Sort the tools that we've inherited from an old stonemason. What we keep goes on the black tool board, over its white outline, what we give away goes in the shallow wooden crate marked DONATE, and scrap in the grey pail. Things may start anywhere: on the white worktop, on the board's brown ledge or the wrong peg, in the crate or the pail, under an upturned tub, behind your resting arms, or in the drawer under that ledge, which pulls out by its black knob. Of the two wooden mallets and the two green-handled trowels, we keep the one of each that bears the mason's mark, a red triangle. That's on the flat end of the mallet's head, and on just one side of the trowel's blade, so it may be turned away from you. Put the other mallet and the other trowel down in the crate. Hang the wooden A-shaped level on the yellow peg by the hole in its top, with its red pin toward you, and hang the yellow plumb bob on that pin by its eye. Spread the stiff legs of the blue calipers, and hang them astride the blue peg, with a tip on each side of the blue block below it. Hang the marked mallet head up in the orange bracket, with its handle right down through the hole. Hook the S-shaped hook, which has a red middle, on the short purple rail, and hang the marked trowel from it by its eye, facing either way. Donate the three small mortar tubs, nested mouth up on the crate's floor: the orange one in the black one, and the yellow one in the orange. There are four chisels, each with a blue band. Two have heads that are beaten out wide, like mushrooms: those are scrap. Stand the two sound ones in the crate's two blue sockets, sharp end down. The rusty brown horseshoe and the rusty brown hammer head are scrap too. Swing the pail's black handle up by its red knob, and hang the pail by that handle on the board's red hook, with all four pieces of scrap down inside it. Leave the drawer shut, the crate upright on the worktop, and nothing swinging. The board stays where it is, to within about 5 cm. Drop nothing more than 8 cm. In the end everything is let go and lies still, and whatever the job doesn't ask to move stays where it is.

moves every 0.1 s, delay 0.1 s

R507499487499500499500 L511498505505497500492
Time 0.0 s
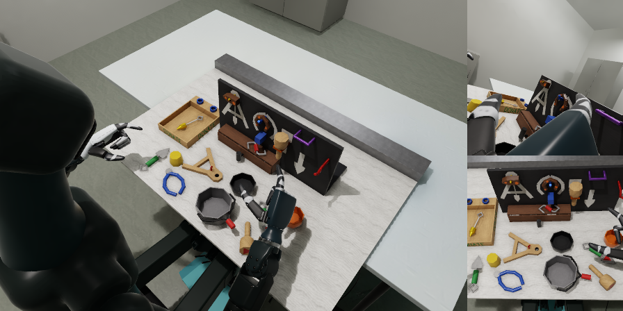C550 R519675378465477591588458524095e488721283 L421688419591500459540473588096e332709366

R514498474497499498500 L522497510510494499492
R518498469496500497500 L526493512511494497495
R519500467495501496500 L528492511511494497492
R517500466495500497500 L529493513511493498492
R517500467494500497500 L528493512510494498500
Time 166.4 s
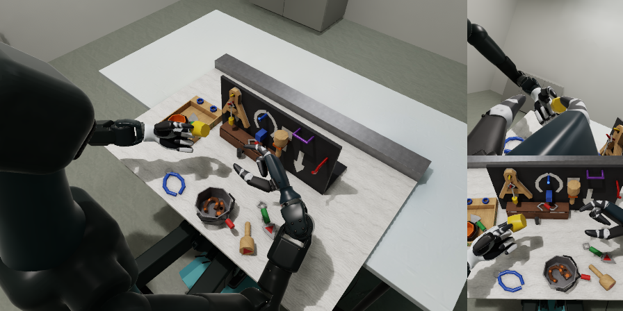C550 R506660383411482543547465581048e512703299 L473673420577446465564563544045e360683423

R518508479496504497500 L496504510508499501490
R520507473496504496500 L495505509511499501490
R524508468495506495500 L493506513513499501490
R518506478497505497500 L496504509508499500490
R517507478496504497500 L496504510508499501490
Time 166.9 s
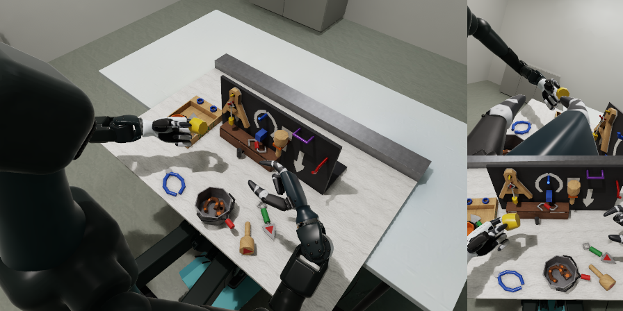C550 R516662371414490550550466580048e516701287 L471675425577453457563554555045e358680424

R519507473495505496500 L495505510511500502490
R524508468493507495500 L493505513513500502490
R517506477495505497500 L496503509508499501490
R516507478495505497500 L496502509508499501490
R518506473494506497500 L496503509511500502490
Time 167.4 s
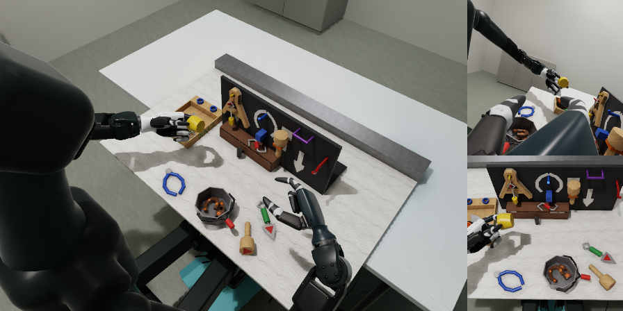C550 R524663360417498556554469578048e519698275 L468677429579463451562546564045e356678424

R523508467492507496500 L494504513513500503490
R517506477494505497500 L496502509508500502490
R517507478493506498500 L496502509508500502490
R519506473492507498500 L496503509511501503490
R523508467490508497500 L495504512513501503490
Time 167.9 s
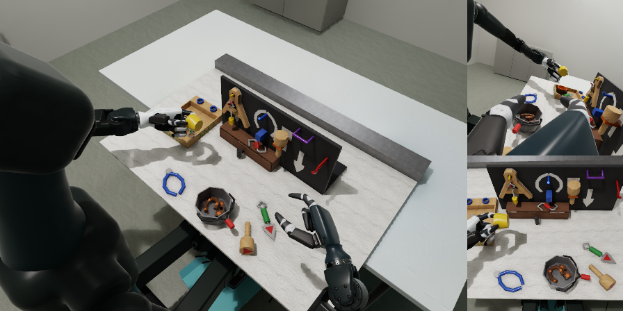C550 R531665350423507563559474576048e520693264 L466679433580475445560537571045e354675425

R516506477493505497500e502481471 L497501509508500502490
R516506477492506498500e501479470 L496502509508500502490
R520507472490508497500 L495503510512501504490
R524506468489509497500 L494504513513501504490
R522506470489509498500 L493504515515501505490
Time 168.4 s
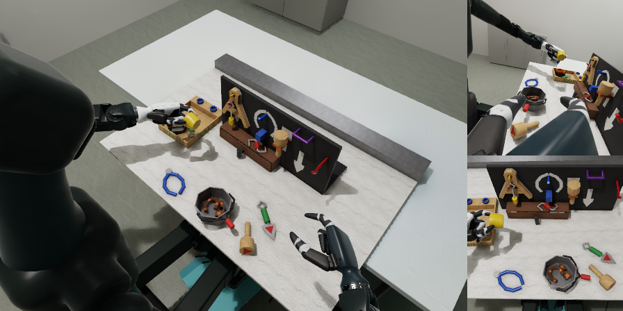C550 R539667338430519569566480573048e520685251 L464681438580489441559527576045e353671426

R520507471489509498500 L492505517517501507490
R512506481493505499500 L491505519518502508490
R506505491496502500500e499487488 L491504520519502508490
R502504498e500491492 L491505520518502509490
R502503499 L491505519517502510490
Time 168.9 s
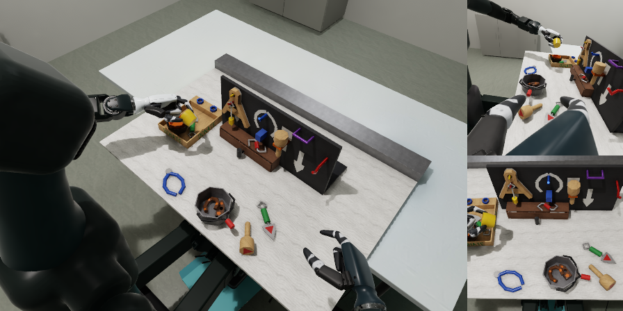C550 R545668329435527571571487569048e520678243 L460685446578517440559512580045e352665428

R502500498 L492504520517502510490
R502501499 L492504520517502510490
L491505520517502511490
L491505519516502512490
L491505520516502512490
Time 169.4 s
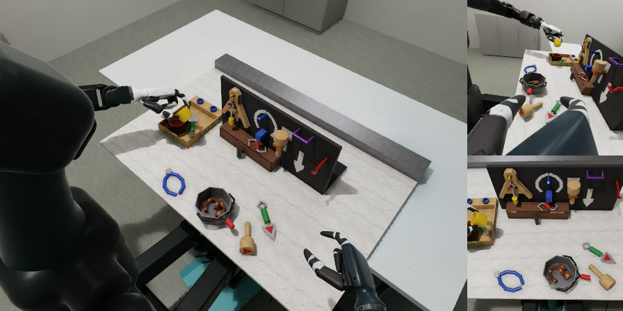C550 R546669329436528572571487569048e520677242 L456689455569548446562500579045e353659430

L492505521516501512490e504492503
L491506521515501513490
L491506520513501514490
L492505521513500514490
L492506522513500515490
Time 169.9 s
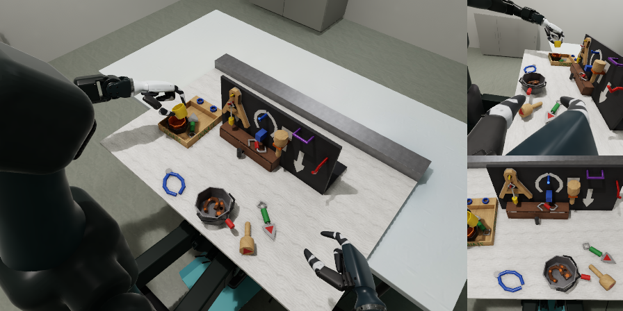C550 R546669329436528572572487569048e520677242 L451693464554574460565494576045e355654431

Re500496497 L492508520513500516490
Re500496497 L493509519512500516490
L494510516510499515490
L496511513509499515490
L500506507505500509490
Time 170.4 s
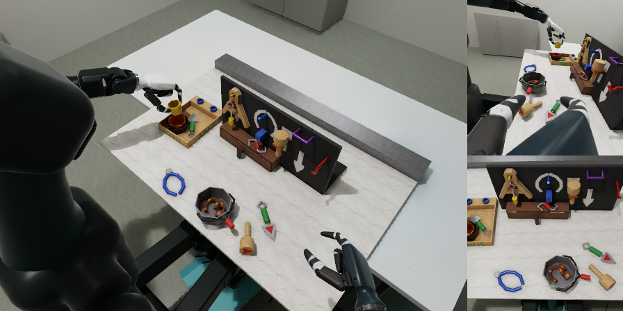C550 R546669329436528572572487569048e520676241 L445698473530593478565497576045e359650433

L502506503503500506490
L500509504503500506490
L500508502502500504490
L502507501
L501507501
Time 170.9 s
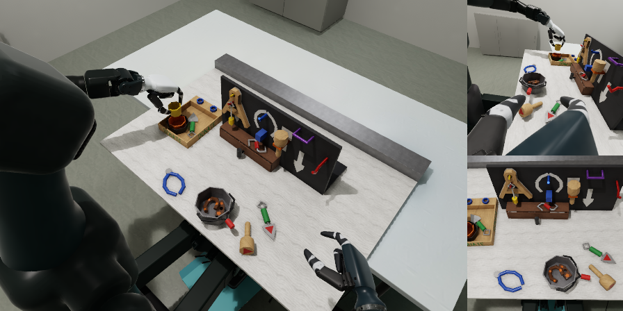C550 R546669329436528572572487569048e520676241 L445702475521596482565500576045e363649434

L501510500
L500510500
L499512500
L500511500
L500509500
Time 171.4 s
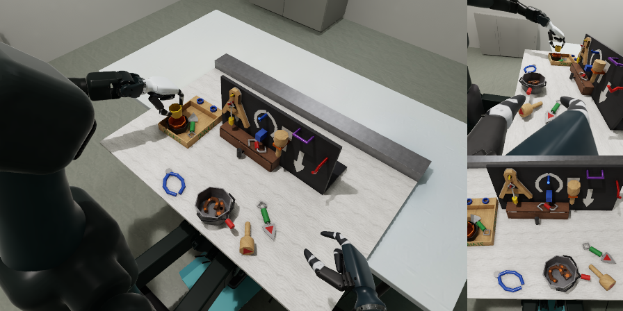C550 R546669329436528572572487569048e520676241 L445705475522596483565499576045e363651434

L500505500
L500503500
L500502500
L500502500
L500502500
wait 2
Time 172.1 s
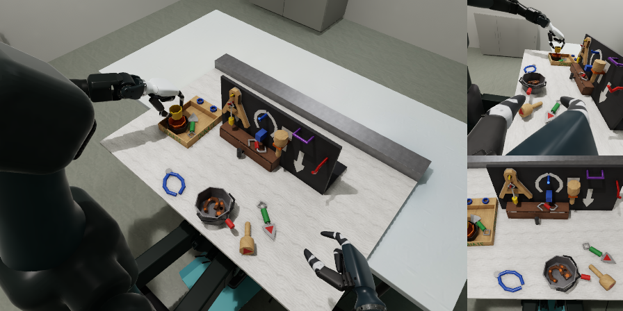C550 R546669329436528572572487569048e520676241 L445706476521596483565499576045e364652434

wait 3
L499501500500500501490
L499503499500500502490
L500509499
L500513499
L500515499
L499510499
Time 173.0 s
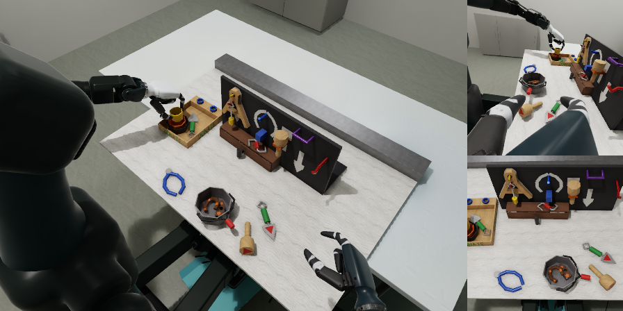C550 R546669329436528572572487569049e520676241 L446709475520597483565500576045e365653434

L499508500
L500507500
L500508500
L500509499
L499509500
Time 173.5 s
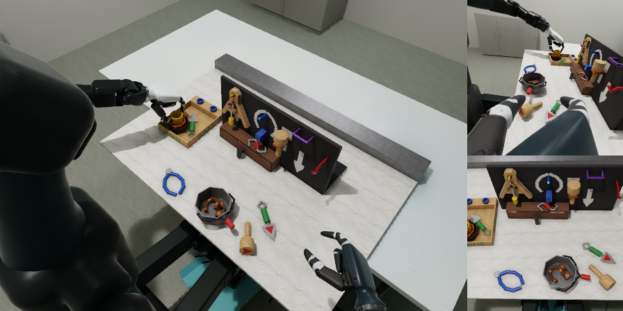C550 R546669329436528572572487569049e520676241 L445713476520597483564500576045e365655434

L499508500
L500505499
hold
hold
hold
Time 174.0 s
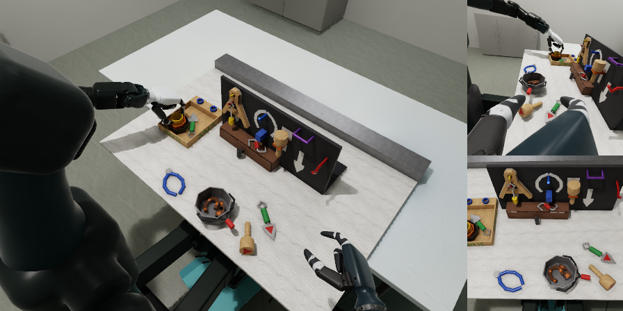C550 R546669329436528572572487569049e520676241 L445716476520597483564500577045e366657433

hold
L500500500500500500535
L500500500500500500535
L500500500500500500526
L500500500500500500507
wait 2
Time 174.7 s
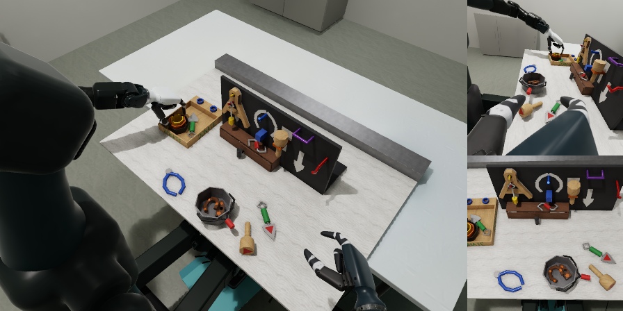C550 R546669329436528572572487569049e520676241 L445716476520597483564500577068e365656433

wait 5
L499488501
L498476502
L497468503499500499500
L499463504500499497500
L506469499493495490500
L513475492486491483500
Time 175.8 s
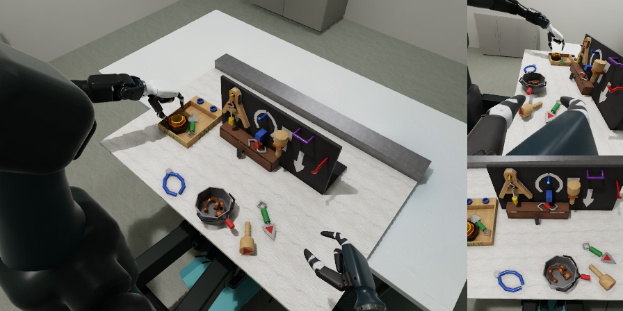C550 R546669329436528572572487569049e520676241 L445707475522595480564501577069e363652434

L518481489482490480500
L519487486479490479500
L522490483477490479500
L524492481477490480500
L526493480476491481500
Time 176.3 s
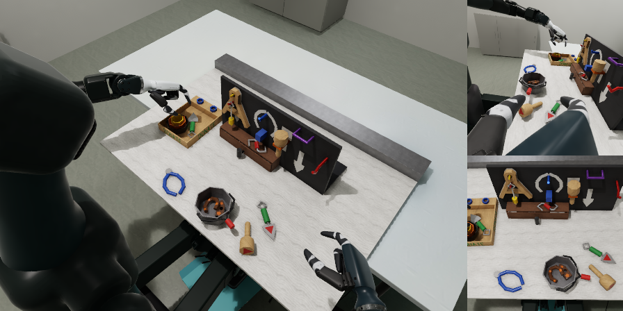C550 R546669329436528572572487569049e520676241 L455697469557571458552509585069e362657433

L527493479475493481500
L528493478474493482500
L527494479473493483500
L527495478473493483496
L527494478473494483500
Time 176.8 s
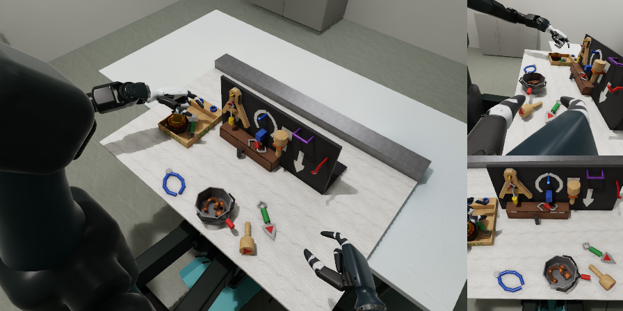C550 R546669329436528572572487569049e520676241 L468692459580526446546531583069e366668430

L527496477471495485500e514521494
L527495477471495485500e515518494
L526494479472496487500
L527493477472497487500
L527493477471497487500
